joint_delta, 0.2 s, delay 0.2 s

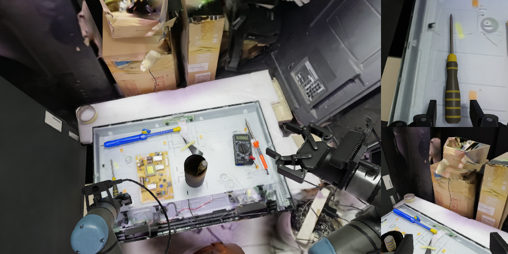R joints -74 -75 -136 8 111 -9, 488 -205 373, 74 57 -35, 61 -79 0, 87. L joints -74 -94 -142 -10 87 9, 473 283 65, 44 5 -90, 10 -99 0, 42. Camera 307 44 921, 41 -7 -91, -18 -98 0

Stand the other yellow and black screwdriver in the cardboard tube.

R500500500500500500501 L498485501514501498501
